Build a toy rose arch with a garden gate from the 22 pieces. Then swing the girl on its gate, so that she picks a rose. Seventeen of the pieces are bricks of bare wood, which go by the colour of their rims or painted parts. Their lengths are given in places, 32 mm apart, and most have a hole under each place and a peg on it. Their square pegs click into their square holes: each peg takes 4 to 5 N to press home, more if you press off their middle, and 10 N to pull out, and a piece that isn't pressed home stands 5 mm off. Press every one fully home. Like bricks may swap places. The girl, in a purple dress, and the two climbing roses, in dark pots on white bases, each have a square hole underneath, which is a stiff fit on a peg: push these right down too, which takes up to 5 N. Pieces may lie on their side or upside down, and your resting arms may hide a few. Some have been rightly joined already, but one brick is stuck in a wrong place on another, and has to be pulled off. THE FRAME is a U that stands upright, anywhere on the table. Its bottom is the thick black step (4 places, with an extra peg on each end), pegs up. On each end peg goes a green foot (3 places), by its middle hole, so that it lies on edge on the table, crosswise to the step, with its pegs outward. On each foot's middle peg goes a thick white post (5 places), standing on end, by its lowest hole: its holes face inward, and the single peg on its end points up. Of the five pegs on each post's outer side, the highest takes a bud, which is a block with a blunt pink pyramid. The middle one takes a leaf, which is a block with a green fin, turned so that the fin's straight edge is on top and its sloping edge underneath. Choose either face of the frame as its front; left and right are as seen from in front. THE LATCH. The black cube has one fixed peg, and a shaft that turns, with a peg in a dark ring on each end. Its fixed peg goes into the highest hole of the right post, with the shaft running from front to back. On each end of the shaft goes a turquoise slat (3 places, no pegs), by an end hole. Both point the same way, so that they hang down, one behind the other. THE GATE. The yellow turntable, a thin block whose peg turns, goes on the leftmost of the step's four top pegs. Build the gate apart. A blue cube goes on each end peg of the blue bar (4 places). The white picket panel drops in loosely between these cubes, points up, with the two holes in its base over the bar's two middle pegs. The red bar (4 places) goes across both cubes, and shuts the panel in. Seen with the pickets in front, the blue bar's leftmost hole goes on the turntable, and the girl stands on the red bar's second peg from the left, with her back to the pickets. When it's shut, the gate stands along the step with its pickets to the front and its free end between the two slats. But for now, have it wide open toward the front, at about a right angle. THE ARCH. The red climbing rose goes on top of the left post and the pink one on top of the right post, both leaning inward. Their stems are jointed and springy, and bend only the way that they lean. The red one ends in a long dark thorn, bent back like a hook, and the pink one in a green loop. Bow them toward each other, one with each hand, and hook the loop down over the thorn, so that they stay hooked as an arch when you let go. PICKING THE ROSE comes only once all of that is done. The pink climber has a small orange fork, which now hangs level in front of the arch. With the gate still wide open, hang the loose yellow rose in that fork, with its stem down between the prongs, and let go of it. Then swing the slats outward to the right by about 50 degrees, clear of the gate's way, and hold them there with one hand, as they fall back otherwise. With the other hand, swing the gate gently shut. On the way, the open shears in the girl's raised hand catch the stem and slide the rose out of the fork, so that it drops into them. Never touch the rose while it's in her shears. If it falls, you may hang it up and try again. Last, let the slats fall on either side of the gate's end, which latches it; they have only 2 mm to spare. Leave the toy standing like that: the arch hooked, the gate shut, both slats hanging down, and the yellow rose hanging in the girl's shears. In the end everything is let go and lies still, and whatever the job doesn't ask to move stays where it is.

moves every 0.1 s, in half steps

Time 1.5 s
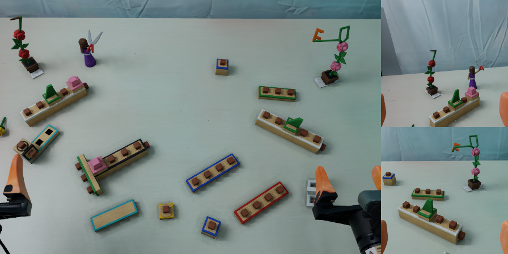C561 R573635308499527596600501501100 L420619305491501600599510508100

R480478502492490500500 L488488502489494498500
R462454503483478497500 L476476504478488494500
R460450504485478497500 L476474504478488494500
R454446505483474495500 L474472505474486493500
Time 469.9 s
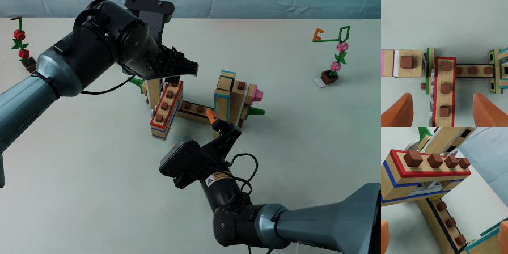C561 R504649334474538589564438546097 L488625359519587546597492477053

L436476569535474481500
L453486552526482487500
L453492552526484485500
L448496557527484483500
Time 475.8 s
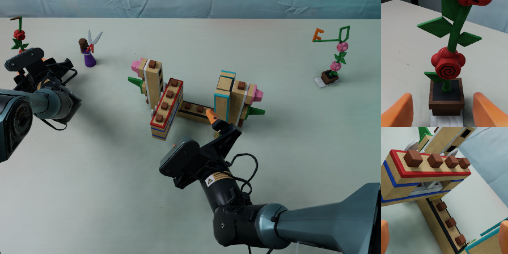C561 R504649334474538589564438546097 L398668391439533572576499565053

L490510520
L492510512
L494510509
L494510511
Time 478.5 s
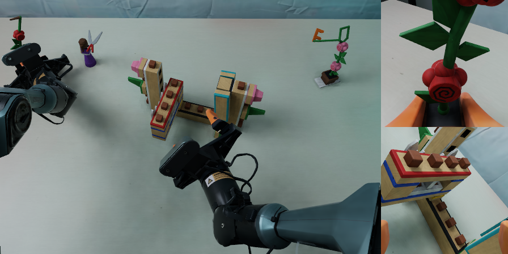C561 R504649334474538589564438546097 L395670396439534572576500565031

hold
hold
hold
R473494495494490511500
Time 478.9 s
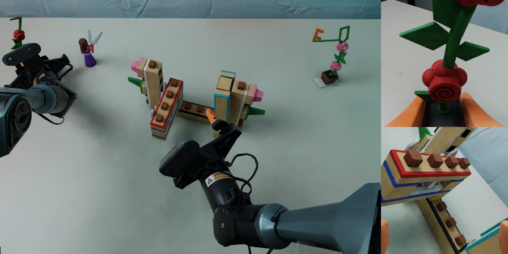C561 R504649334473538588564439546097 L395670396440534572577500564031

R445488488488482523500
R425484482480476532500
R421476480477474537500
R427470479472476536500
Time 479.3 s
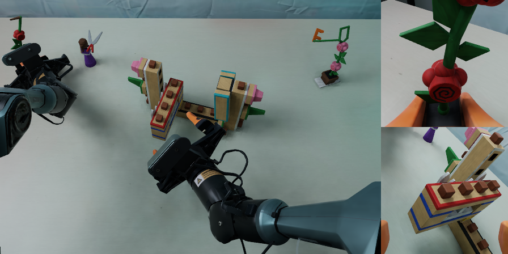C561 R493648331456542580566455560097 L395670396440534572577500564031

R431468479472476534500
R439466481467478531500
R448466481465480529500
R463464487460486524500 L500482500
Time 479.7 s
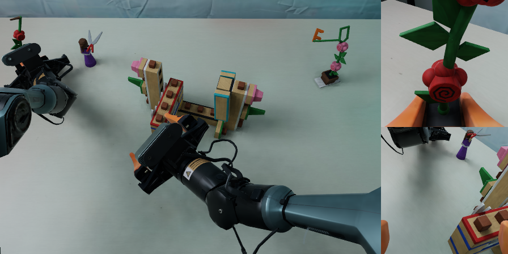C561 R482643327440546566564479574097 L395670396440534572577500564031

R474464493457492520500 L500462500
R494466503458500514500 L508436500
R510470510459504512500 L517410505500502502490
R514474512467506508500 L518406509503504506490
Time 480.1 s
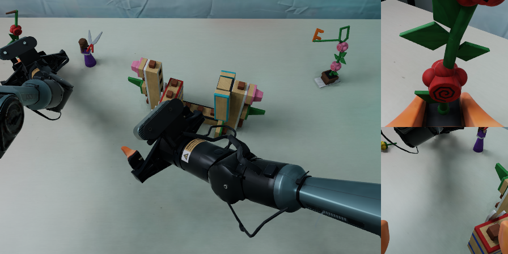C561 R481639328436555554565502576097 L396664396441538572577499564031

R523478516471510506500 L534410510503508506490
R530476519474512503500 L551418509501514506490
R535476522474514501500 L561420509501516504490
R539476521474516503500 L569422507501518504490
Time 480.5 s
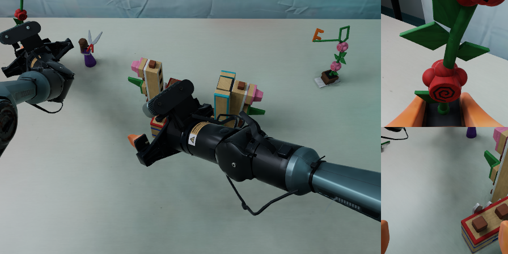C561 R485636331439562549570513570097 L404653397447539576582500558031

R541476521472520503500 L570424505503518504490
R543476520472520505500 L572428503503520504490
R545476520474522505500 L573430500503520504490
R545478520476520504500 L575432498503520504490
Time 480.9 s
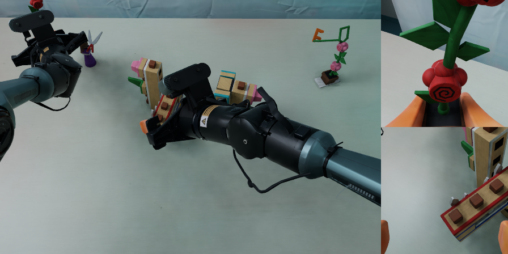C561 R491634335444569546578525558097 L417645397457540581588500547031

R544478516475520507500 L575432496503520504490
R541478515475520507500 L576434492503522504490
R541476513473520509500 L577434489505522503490
R538476509474520511500 L575436490505522503490
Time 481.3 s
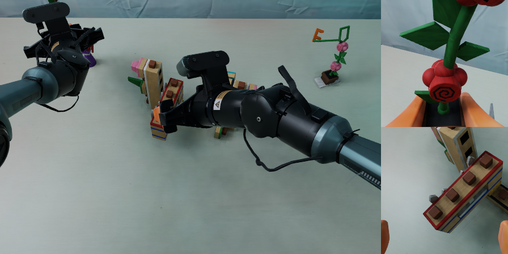C561 R498633339447574542583533545097 L430638396468540586593499536031

R534474508474518515500 L577438485505524503490
R531474504475516517500 L576438483505524503490
R529472503475516517500 L576440482507524503490
R523470502477512519500 L577440479507524503490
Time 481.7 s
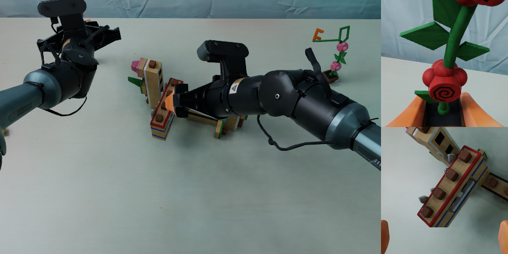C561 R503630341446576537584545530097 L443631393480540589598499522031

R518470501478510523500 L577442475507524503490
R516468501478510525500 L576442473507524503490
R512466500481508526500 L576444469507524503490
R509462502483506528500 L575446467507524503490
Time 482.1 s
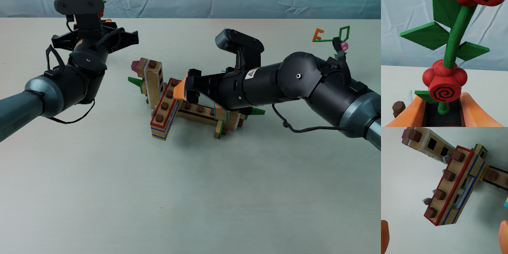C561 R506627342440573532580558518097 L456626388493539592600499508031

R507462503483506530500 L573448466509524502490
R503460506488504531500 L574450461509526502490
R501462508488504533500 L574452460509526502490
R502462510490504534500 L573452458509528502490
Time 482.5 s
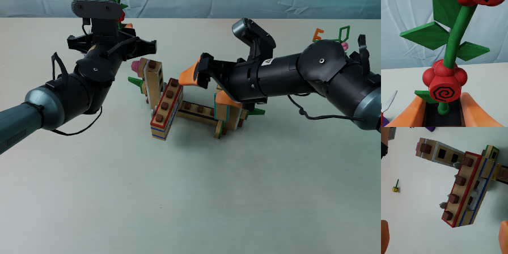C561 R508622344430565530570571509097 L468622381507539592600498493031

R503464514493504536500 L571460456511526502490
R505470515495504536500 L563468457511524502490
R505476513496504531500 L556474463508520500490
R503486507496502523500 L538474476508514500490
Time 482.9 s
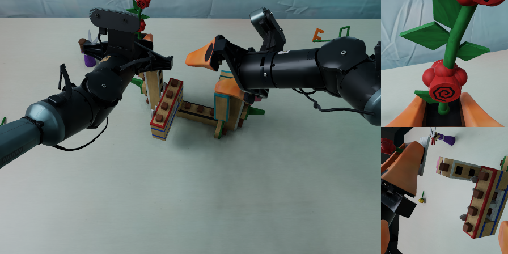C561 R509617349422552534557582505097 L479621374520538590598499479031

R508490509498504523500 L527482483508510500490
R512492512498506523500 L520488488508508499490
R513494514501506524500 L519492490508508499490
R510494512500506522500 L517490493510506498490
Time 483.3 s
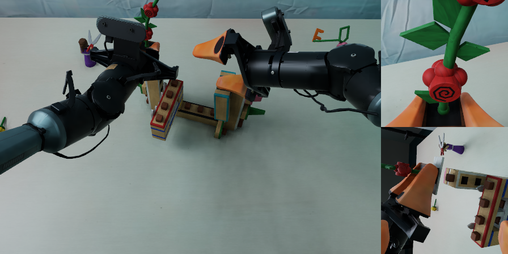C561 R512616352418544538548588503097 L482623371524538589597499474031

R507494507501504516500 L513486495510504498490
R502496502500500512500 L508486500510502498490
R500496498500498508500 L503486506510500498490
R499498494499498506500 L501488508510498498490
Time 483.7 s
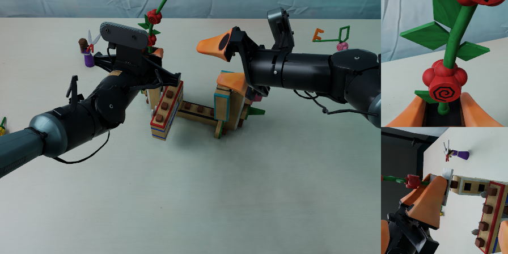C561 R513615353417540540545590502097 L484625370527538588596498471031

R499498492 L500492510510496500490
R499498492 L500490510508496500490
R499496494 L500488510508498500490
R499496494 L500482510508498500490
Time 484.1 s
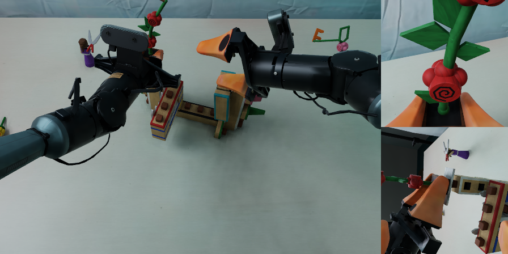C561 R513616353417540540544590502097 L484626370527538589596498472031

R499496494 L500482510508498500490
R499496494 L500482510508498500490
R499496494 L498482511508498500490
R499496496 L498482511508498500490
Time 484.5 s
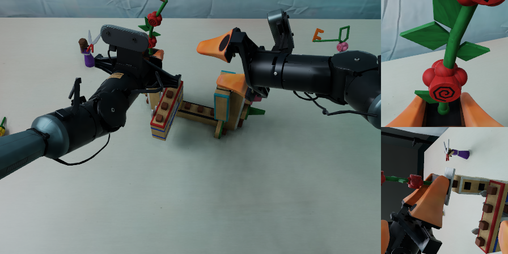C561 R513616353417540540544590502097 L484626370527538589596498471031

R499496496 L500482510508498500490
R499496496 L500484510508496500490
R499496496 L500484510508496500490
R499496494 L498482511508496500490
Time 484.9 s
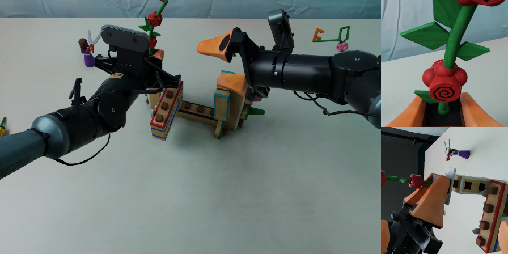C561 R513615353417539539543590502097 L484626370527538589596498471031

R499496496 L498482511508498500490
L498482511508498500490
L498482511508496500490
L500482508508496500490
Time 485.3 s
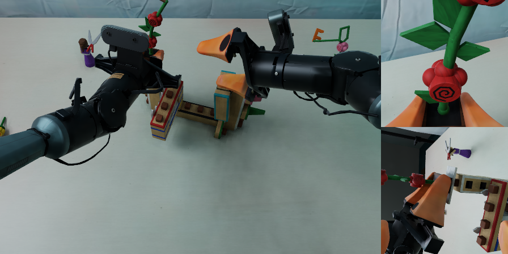C561 R513615353416539539543590502097 L484626370527538589596498471031

L498482511508496500490
L498482511508496500490
L498482511508498500490
L498482511508498500490
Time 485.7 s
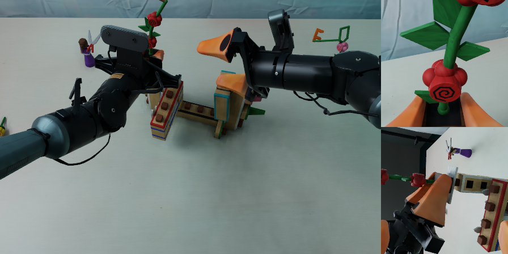C561 R513615352416539539543590502097 L484626370527538589596498472031

L498482511509498502490
L500482510509498502490
L500482510508498500490
L498482511508496500490
L498482511508496500490
L498482511508498500490
L498482511508498500490
L498482511508496500490
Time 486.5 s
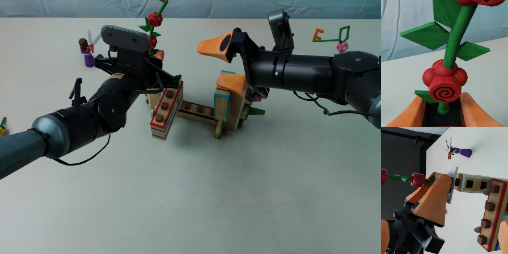C561 R513615352416539539543590502097 L484626370527538589596498471031

L498482511508496500490
L498482511508496500490
L498482511508496500490
L498482511508496500490
L498482511509498502490
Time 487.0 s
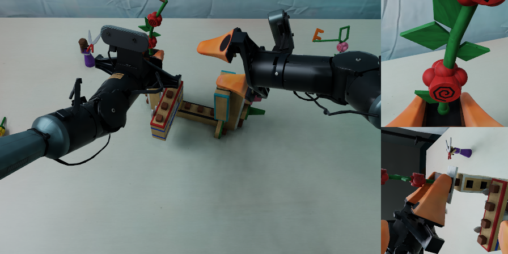C561 R513615352416539539543590502097 L484626370527538589596498472031

L498482511509498502490
L498482511508498500490
L498482511508498500490
L498482509510498500490
L498482509510498500490
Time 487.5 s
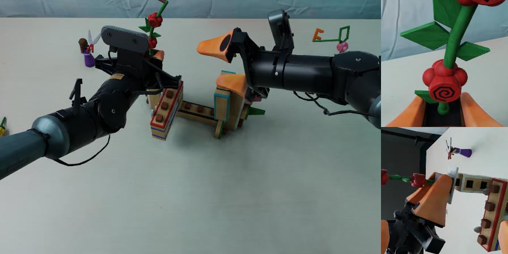C561 R513615352416539539543590502097 L484626369528538588596498471031

L498482509510496500490
L498478511510496500490
L498478511510496500490
L498480511508496500490
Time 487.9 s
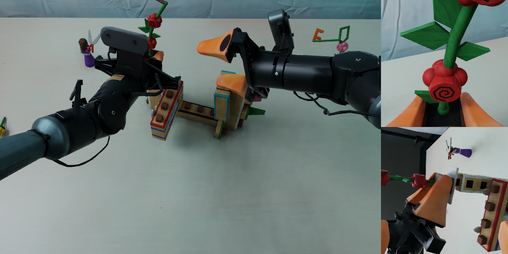C561 R513615352416539539543590502097 L484626369527537589596498471031

L498480511508496500490
L498480511508498500490
L498480511508498500490
L500480510508498500490
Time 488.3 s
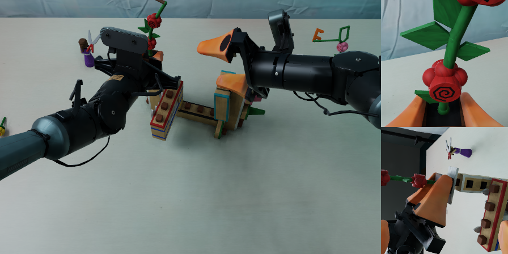C561 R513615352416539539543590502097 L483627369527537589596498472031

L500478510510498500490
L500480510508498500490
L500480510508498500490
L500480510508498500490
L500480510508498500490
L500480510508498500490
L498480511508498500490
L498480511508498500490
L500480510508498500490
L500480508508498500490
L500480508508498500490
L500480510508498500490
L498480511508498500490
L498480511508498500490
L500480508508498500490
L500480508508498500490
L500480510508498500490
L500480510508498500490
L500486510508496500490
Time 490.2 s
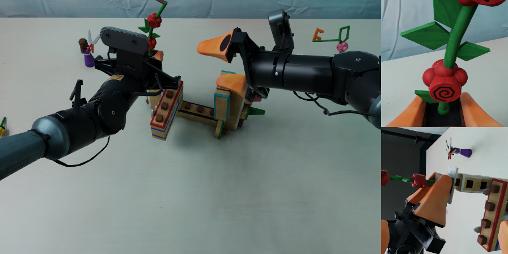C561 R513615352416539539543590502097 L483626369527537589596498472031

L500492510510496500490
L502496510510496500490
L501494508508498499490
L501488506506498499490
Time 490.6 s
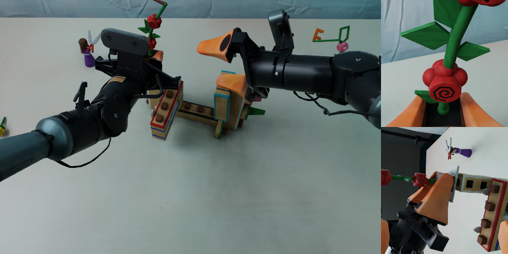C561 R513615352416539539543590502097 L483627370526535590596499473031

L501486504
L501488504506498501490
L501488506
L501486506506498501490
L499488506
L499488506
L501488506
L499488506
L499486506
L499488506
L499488506
L499488506
L499488506
L499488506
L499488506
L499488506
L499488506
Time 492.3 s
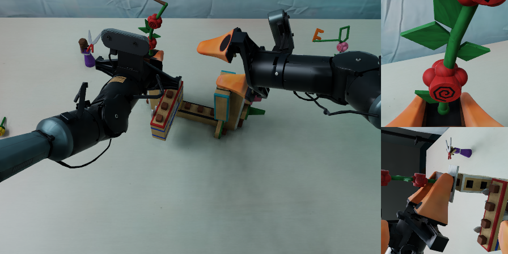C561 R513615352416539539543590502097 L483627370526535590596499473031

L499490504
L501492504
L503494504
L502494502
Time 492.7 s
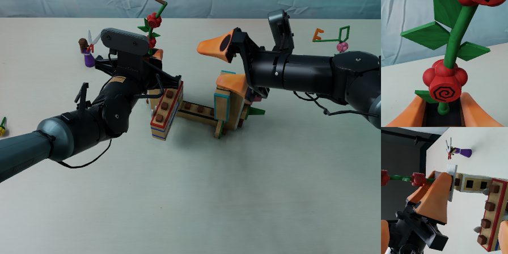C561 R513615352416539539543590502097 L483626370525534591596500473031

L502494502
L502494502
L503492504
L501494504
L503500504
L503506506
L505506503
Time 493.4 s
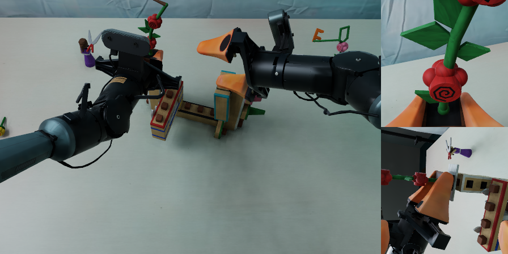C561 R513615352416539539543590502097 L483627371525534591596500474031

L508502500
L507498503
L503498506
L499498506
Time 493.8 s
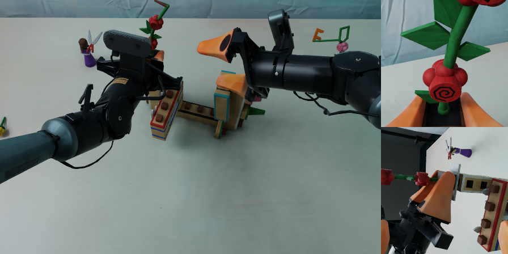C561 R513615352416539539543590502097 L484627371525533591596501474031

L497498505
L498498500
L497500496
L501500496
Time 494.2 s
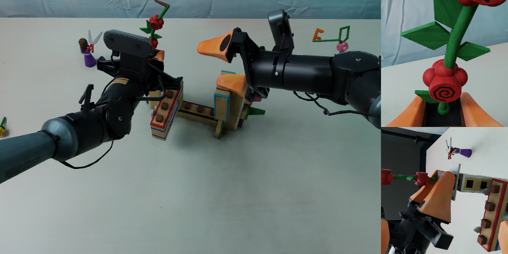C561 R513615352416539539543590502097 L484627371525533591596501473031

L503500493
L502500498
L498502502
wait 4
L502502500
L502506500
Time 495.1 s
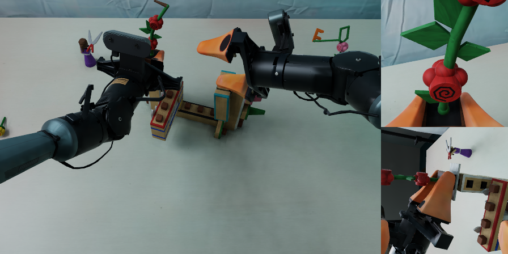C561 R513615352416539539543590502097 L484627371525533591596500473031

L502506500
L500506500
L500506500
L500506500
